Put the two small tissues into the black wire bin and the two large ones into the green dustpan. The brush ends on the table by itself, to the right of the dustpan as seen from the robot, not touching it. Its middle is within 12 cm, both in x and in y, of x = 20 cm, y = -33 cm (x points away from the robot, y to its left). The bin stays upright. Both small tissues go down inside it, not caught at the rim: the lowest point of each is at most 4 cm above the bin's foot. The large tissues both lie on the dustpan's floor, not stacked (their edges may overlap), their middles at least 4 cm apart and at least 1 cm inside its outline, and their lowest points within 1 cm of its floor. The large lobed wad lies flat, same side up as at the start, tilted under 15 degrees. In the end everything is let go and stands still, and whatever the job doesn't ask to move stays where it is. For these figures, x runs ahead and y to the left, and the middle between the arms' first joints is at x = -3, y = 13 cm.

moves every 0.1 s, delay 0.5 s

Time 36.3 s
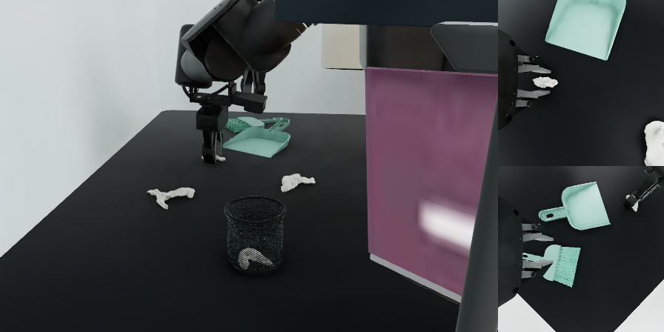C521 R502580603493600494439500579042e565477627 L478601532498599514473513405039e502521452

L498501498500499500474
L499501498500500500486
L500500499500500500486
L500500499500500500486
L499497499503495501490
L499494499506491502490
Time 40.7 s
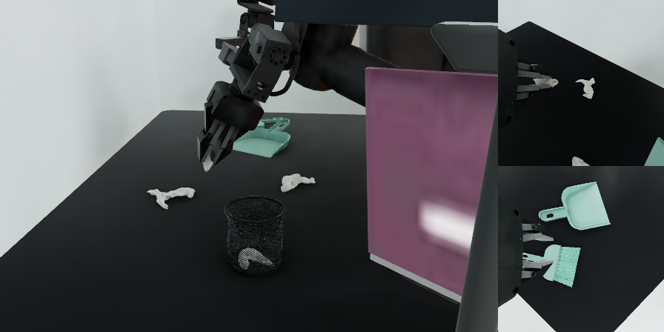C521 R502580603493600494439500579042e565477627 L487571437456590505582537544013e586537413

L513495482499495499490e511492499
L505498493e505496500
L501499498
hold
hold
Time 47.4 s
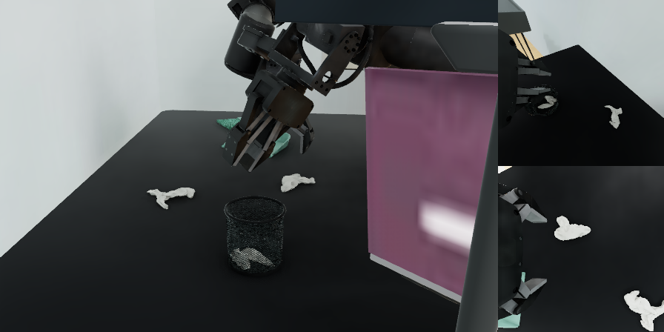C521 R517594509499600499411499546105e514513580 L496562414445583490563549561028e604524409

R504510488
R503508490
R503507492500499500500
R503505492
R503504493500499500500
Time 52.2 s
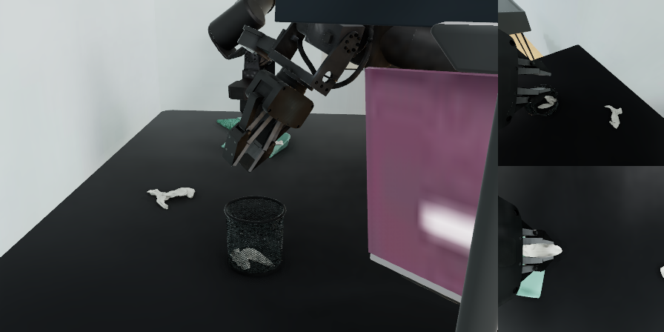C521 R505594539500600500409500542026e520500601 L496562414445583490563549561028e604524409

R494499518e504485509
R492499520
R494499515500501500490
R496499512
R497499510
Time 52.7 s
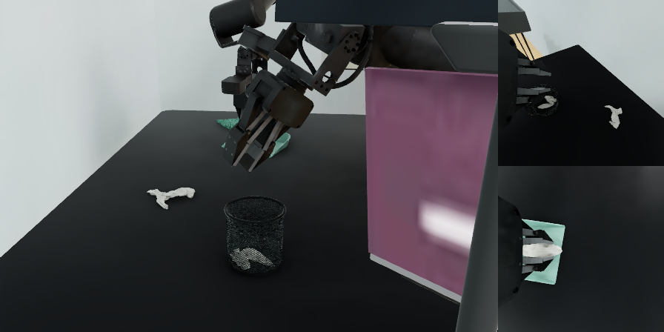C521 R502594551500600499409501541026e525494608 L496562414445583490563549561028e604524409

R497499508
R497499507
R497500508
R497500508
R498499506
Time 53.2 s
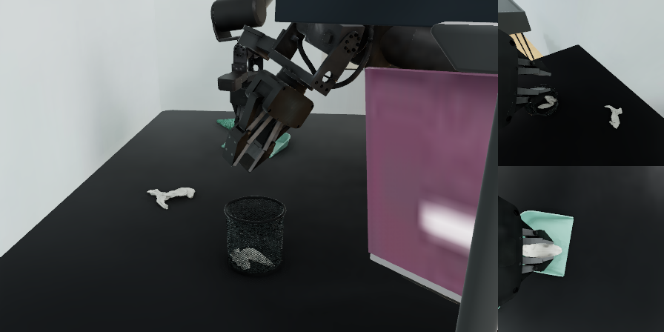C521 R499594558500600499409501542026e527490611 L496562414445583490563549561028e604524409

R498499503
hold
hold
hold
R500505502
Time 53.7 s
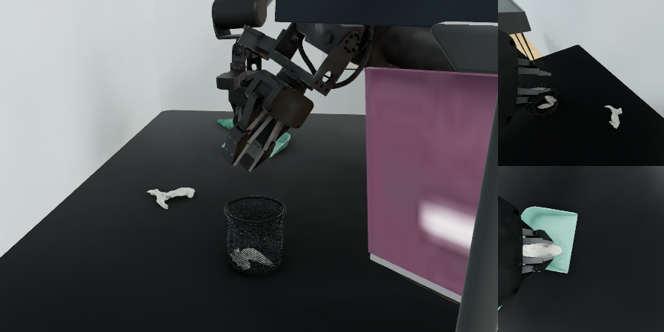C521 R498594561500600499409501542026e528489612 L496562414445583490563549561028e604524409

R500510502500501501490
R502512503
R501508502
R501507501
R500507500
R502508500
R501508500
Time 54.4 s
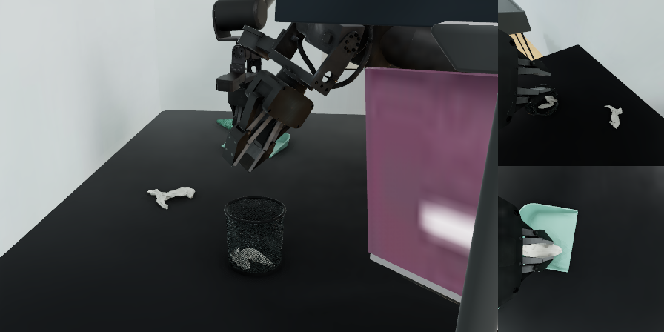C521 R498596562499600499410499543026e528489612 L496562414445583490563549561028e604524409

R501507500
R501504500
hold
hold
hold
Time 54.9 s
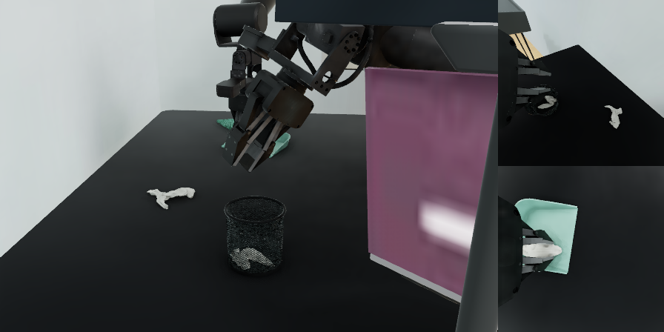C521 R498600562499600499410499543026e528491612 L496562414445583490563549561028e604524409

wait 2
R500500500500500500524
R500499500500500500524
R498487496500501500519
R497474492500503500505
R489477479498506502500
R485487470497509503500
R486492466497510502500
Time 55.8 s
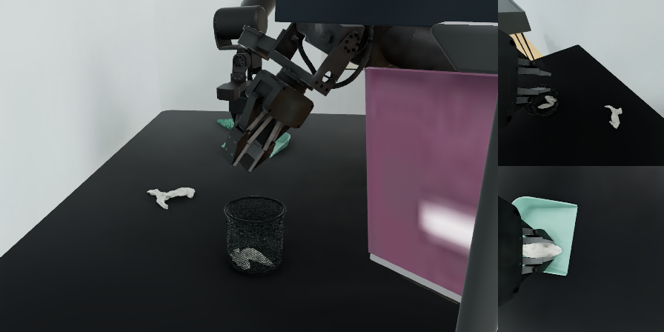C521 R498601562499600499410500543043e528492611 L496562414445583490563549561028e604524409

R487496466498510501500
R487498466498510501500
R487500465497510502500
R492500480498506501500
R493500480498506501500
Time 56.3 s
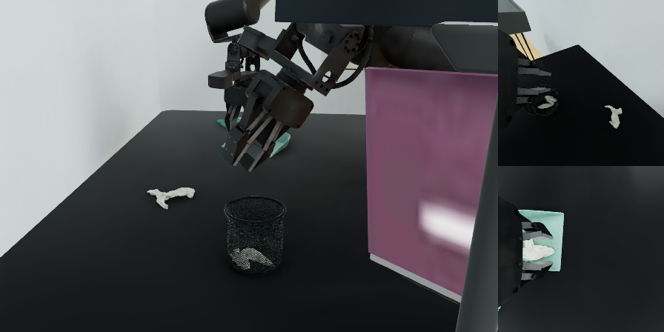C521 R494592551497600497416499554047e524493608 L496562414445583490563549561028e604524409

R489499473498509502500
R488499465497510502500e493518480
R493500479498506501500e497513488
R494501478498506500500
R490500472499509501500
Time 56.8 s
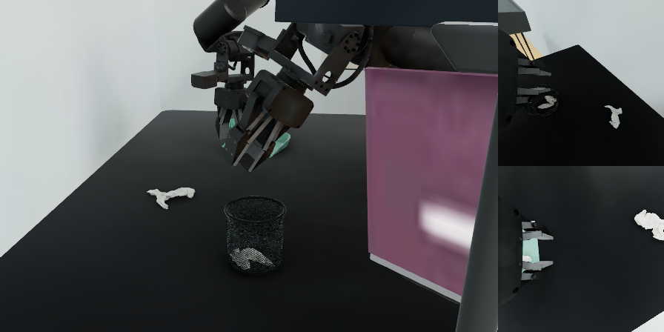C521 R488592538494600495425499566047e519498600 L496562414445583490563549561028e604524409

R488499464498510502500
R494500479498506501500
R494500480498506501500
R489500473498510502500
R488499464498510502500
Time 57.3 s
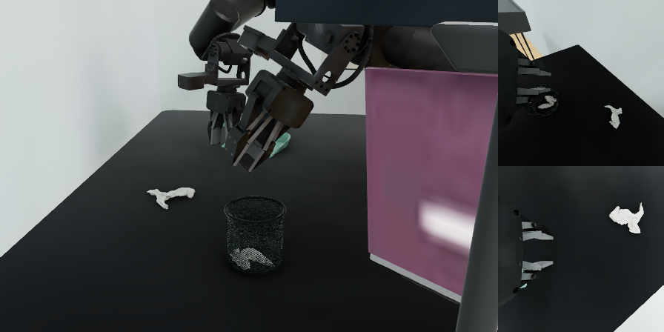C521 R483592524490599493436499577047e515504593 L496562414445583490563549561028e604524409

R494499479499506501500e500512485
R494499479499506501500e501513485
R490500472498509502500
R489499463497510502500
R494500479499506501500
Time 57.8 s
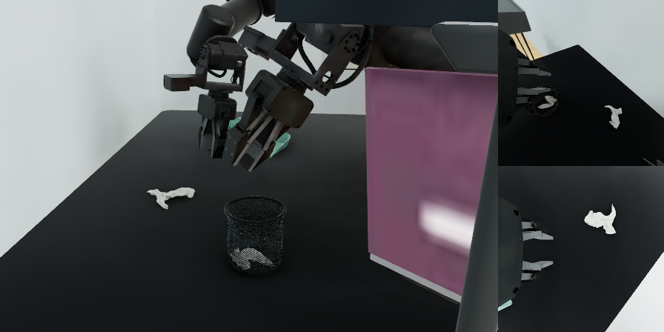C521 R477592510485599492449499586047e512508584 L496562414445583490563549561028e604524409

R494500480499506501500
R490501474499509502500
R491500468498509502500
R494501478499506501500
R495504485500505501500
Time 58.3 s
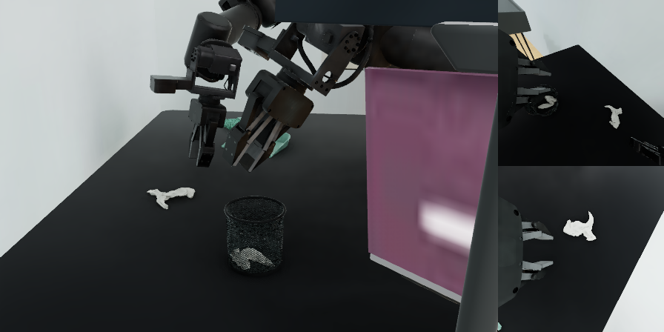C521 R473591497480598492460499592047e511514573 L496562414445583490563549561028e604524409

R494507487500505501500
R496508488499504501500
R497506491
R499505492500502500500
R498504493
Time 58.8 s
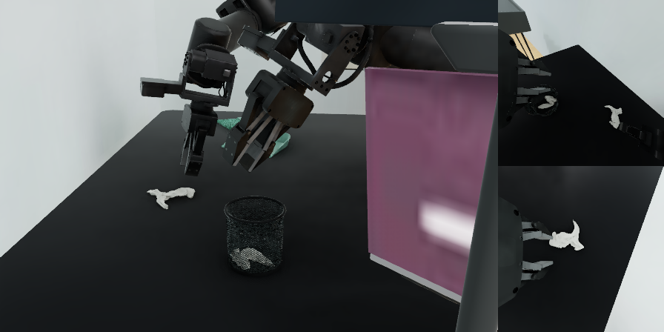C521 R468592486476597494473499596047e510517564 L496562414445583490563549561028e604524409

R498504494500502500500
R498504495
R499504494500502500500
R499503495
R500502497
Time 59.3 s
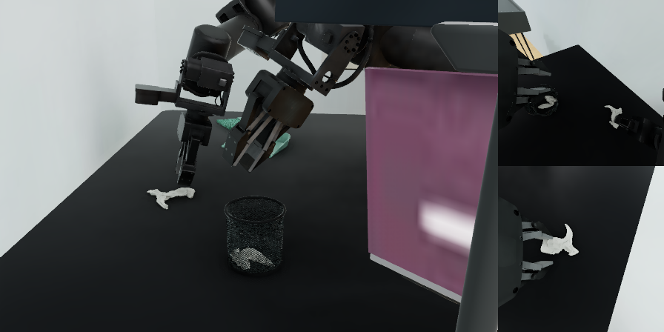C521 R466595481475597495478499598047e511518558 L496562414445583490563549561028e604524409

hold
hold
hold
hold
R500503500499501501512
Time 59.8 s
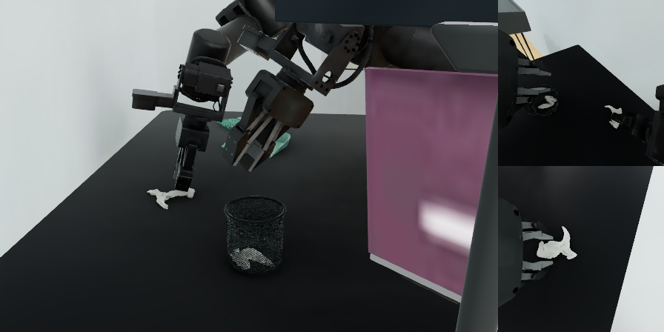C521 R465597479474597496481499598047e511519555 L496562414445583490563549561028e604524409

R500505499499501501512
R502506500500501500508
R500506501
R500506500
R500506500
R500506500
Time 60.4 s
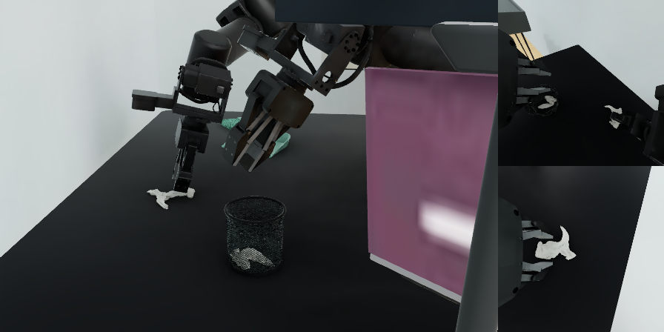C521 R465598478474596495482500598057e511519554 L496562414445583490563549561028e604524409

R500506500
R500505500
R500504500
R500504500
R500504500
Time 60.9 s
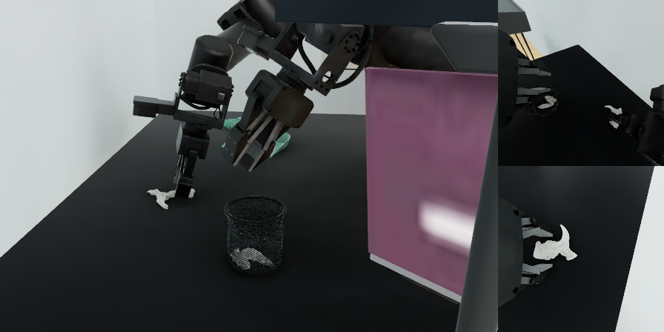C521 R465601479473596496482500598059e512520553 L496562414445583490563549561028e604524409

R500500500
R500500500
hold
hold
R500498501
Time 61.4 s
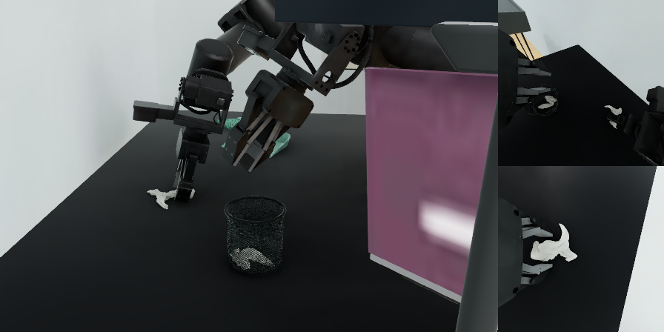C521 R465602478473596495482500598059e512520553 L496562414445583490563549561028e604524409

R500495501
R500496500
R499497500
R499499501
hold
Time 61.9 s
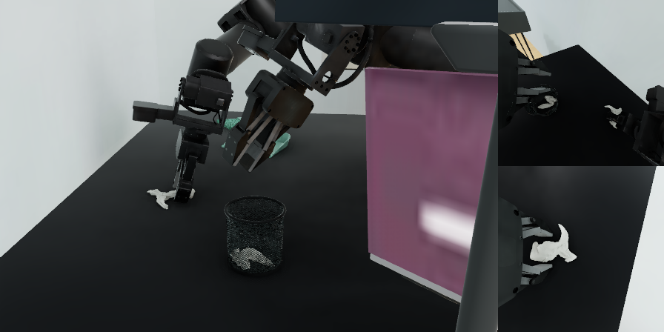C521 R465602478473596496483500598059e512520552 L496562414445583490563549561028e604524409

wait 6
R500500501500500500471
R501500502499499499471
R501500502499499499480
R500500501500500500494
hold
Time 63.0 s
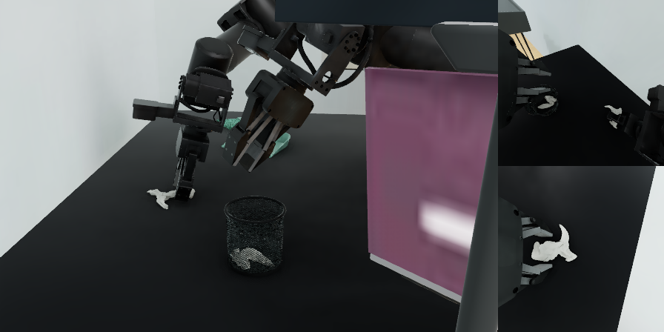C521 R465601478473596496482499598059e512520553 L496562414445583490563549561028e604524409

hold
hold
hold
hold
hold
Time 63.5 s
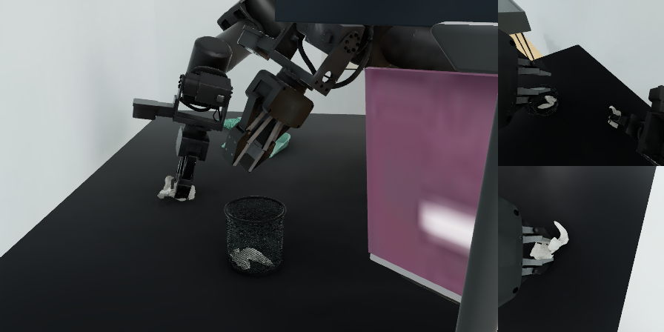C521 R465601479474596495482500598032e512520553 L496562414445583490563549561028e604524409

hold
hold
hold
hold
hold
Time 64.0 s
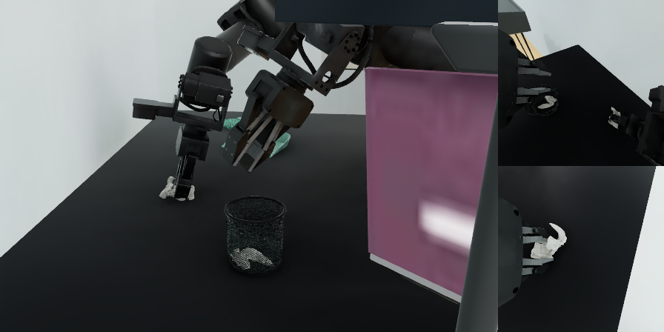C521 R465601479474596495482500598032e512520553 L496562414445583490563549561028e604524409

hold
hold
R501487501
R503474503
R506475514500499500500
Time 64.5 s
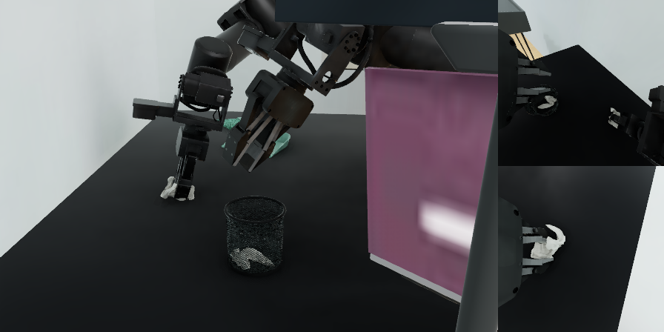C521 R465601479474596495482500598032e512520555 L496562414445583490563549561028e604524409

R511483525500498501500
R514488530500497500500
R516493530
R515496531499498500500
R517498531499497500500
R517498531500497500500
R517498531500497500500
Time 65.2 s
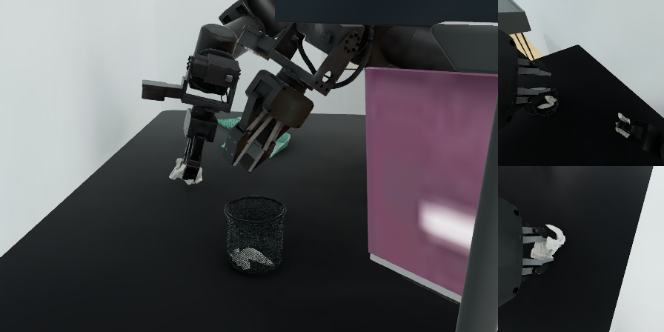C521 R471592487474597495479499598032e513519565 L496562414445583490563549561028e604524409

R516499531500497500500
R517499532500497500500
R518499532500497500500
R517499532500497500500
R517499532
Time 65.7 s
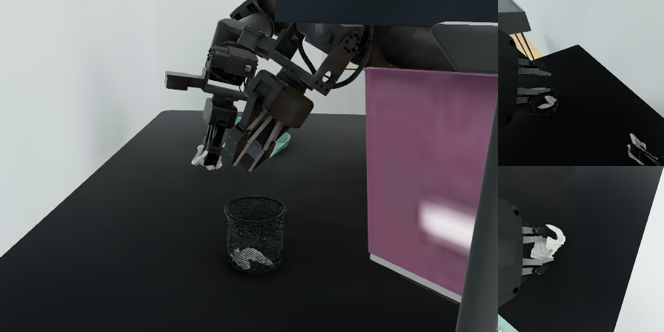C521 R480591502475597494474500597032e520518583 L496562414445583490563549561028e604524409

R517499532500498500500
R518499531500497500500
R517498532500497500500
R518498533500497500500
R517499532500497500500
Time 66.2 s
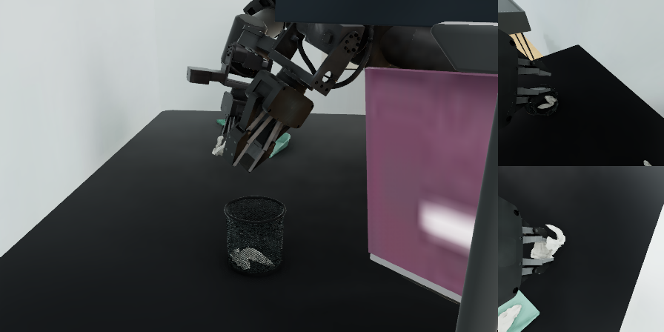C521 R489591518475596492470500595032e529514598 L496562414445583490563549561028e604524409

R518499532500497500500
R518499532
R516499530501498500500
R510499519
R508499515500499500500
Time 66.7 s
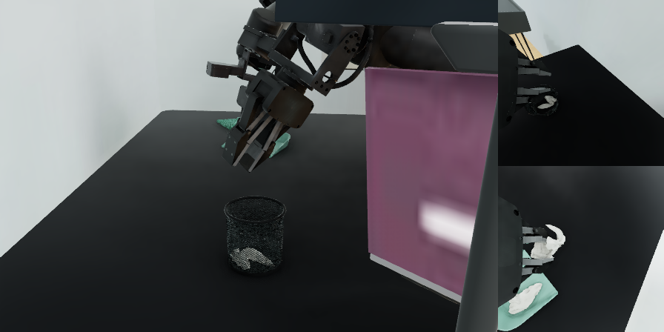C521 R498591534475596490464500593032e539507610 L496562414445583490563549561028e604524409

R509499515499498500500
R509499516
R506499513
R505499510500499500500
R504499508
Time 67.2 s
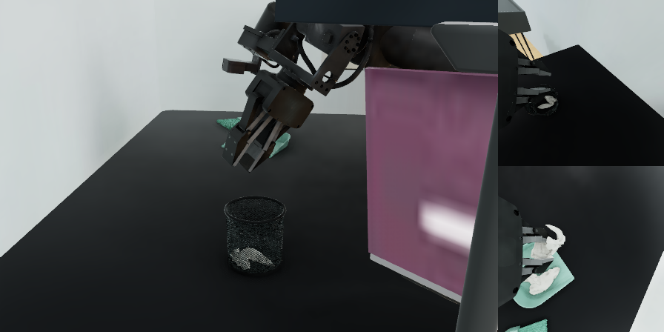C521 R505590546475596490461500592032e549499618 L496562414445583490563549561028e604524409

R504499507
R503499507
R503499507501499500500
R503499506
R502499504
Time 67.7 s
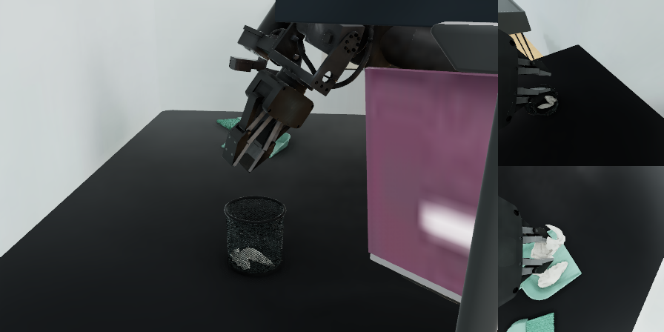C521 R509590552475596489459500591032e554495621 L496562414445583490563549561028e604524409

R500499502
hold
hold
hold
hold
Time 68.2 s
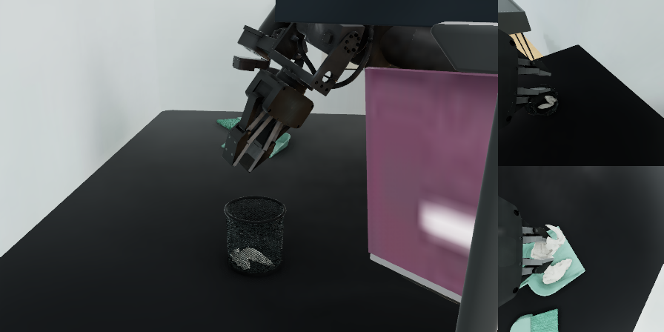C521 R510590555476596490459499591032e556493622 L496562414445583490563549561028e604524409

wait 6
R501507500
R502513500499500499500
R503512500
R501510500
R500511499
R501511499
R502507500
R501506500
